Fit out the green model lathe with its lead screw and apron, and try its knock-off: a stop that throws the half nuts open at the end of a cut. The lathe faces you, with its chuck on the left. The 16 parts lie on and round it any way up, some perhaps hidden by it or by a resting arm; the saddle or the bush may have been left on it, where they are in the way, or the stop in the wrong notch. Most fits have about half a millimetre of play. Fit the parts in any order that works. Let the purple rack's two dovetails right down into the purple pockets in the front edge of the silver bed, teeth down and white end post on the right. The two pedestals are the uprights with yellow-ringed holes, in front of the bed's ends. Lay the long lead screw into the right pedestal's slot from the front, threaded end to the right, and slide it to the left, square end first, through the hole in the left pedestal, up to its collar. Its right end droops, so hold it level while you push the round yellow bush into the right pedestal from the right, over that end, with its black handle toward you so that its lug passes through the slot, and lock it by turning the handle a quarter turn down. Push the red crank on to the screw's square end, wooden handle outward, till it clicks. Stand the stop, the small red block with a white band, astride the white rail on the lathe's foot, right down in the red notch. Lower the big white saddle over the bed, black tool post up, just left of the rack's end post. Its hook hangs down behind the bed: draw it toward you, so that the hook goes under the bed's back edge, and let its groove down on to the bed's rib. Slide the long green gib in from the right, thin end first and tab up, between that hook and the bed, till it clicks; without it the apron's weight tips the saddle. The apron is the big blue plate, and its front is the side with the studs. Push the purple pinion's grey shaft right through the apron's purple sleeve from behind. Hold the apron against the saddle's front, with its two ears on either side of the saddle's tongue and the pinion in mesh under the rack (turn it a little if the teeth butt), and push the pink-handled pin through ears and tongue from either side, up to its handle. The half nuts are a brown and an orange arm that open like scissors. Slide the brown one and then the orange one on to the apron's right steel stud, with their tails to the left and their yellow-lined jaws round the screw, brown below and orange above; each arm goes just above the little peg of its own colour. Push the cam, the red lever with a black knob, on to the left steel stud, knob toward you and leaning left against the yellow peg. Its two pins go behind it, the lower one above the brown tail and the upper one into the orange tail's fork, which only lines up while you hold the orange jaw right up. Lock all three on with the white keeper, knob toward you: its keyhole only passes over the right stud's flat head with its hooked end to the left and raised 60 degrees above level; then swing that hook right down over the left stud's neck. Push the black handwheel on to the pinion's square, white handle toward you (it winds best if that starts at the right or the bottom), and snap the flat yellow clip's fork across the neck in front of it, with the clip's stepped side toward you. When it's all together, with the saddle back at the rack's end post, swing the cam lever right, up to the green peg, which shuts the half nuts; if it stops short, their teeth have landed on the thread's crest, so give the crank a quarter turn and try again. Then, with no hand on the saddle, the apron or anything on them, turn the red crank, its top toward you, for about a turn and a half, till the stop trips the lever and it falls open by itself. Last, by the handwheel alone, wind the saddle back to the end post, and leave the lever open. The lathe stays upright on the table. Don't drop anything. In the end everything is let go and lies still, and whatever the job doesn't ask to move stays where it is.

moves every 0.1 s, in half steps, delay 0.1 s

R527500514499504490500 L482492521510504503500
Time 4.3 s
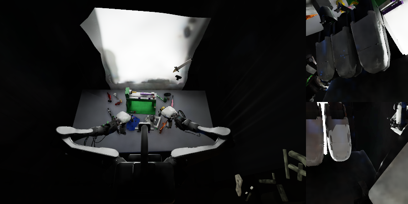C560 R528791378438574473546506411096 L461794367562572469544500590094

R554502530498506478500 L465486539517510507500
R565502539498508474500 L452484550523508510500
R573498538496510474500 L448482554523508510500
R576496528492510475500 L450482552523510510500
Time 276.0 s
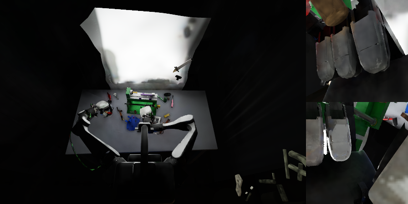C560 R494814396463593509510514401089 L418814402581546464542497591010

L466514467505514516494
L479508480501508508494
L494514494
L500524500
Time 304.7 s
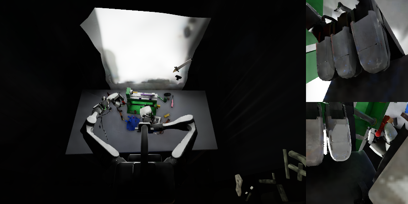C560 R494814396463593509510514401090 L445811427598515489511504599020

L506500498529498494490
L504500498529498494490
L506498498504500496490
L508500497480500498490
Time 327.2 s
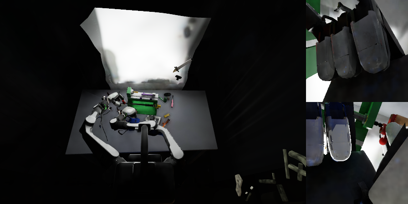C560 R460814394477594526442508419090 L445809428598516490509509599020

L498504500
hold
hold
L498500502486498503490
L498500506471496506490
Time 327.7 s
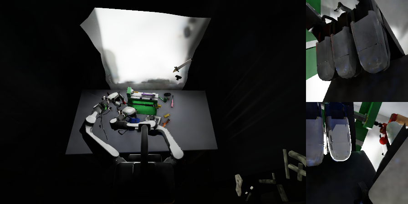C560 R460814394477594526442508419090 L445810427598516489509514599020

L497498512469496510490
L497494516469498508490
L499496512469500506490
L501498512469500506490
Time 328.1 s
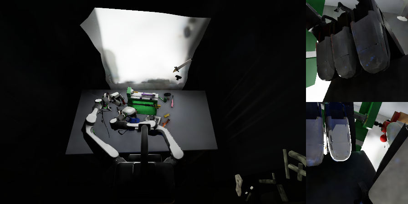C560 R460814394477594526442508419090 L444811427597517486506539592020

L503496508484502503490
L503496508
L504498504
L500498502
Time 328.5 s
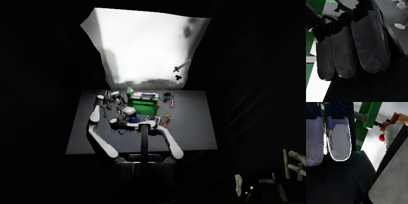C560 R460814394477594526442508419090 L444810428597517484506546589020

hold
hold
L506500498500498502490
L510502499502496502490
L508500497
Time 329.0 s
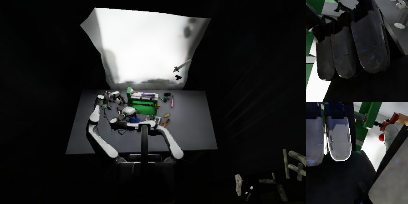C560 R460814394477594526442508419090 L445811428597518485505545589020

L504498496504500500490
L502498500
L504496500502498498490
L502498500498498500490
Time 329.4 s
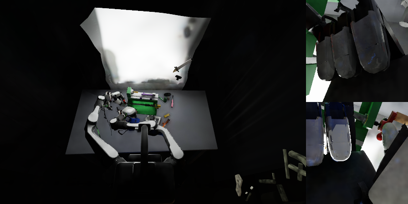C560 R460814394477594526442508419090 L446810428597519485505543590020

L502500500494500500490
L502498502492500499490
L504500502492500501490
L504500502
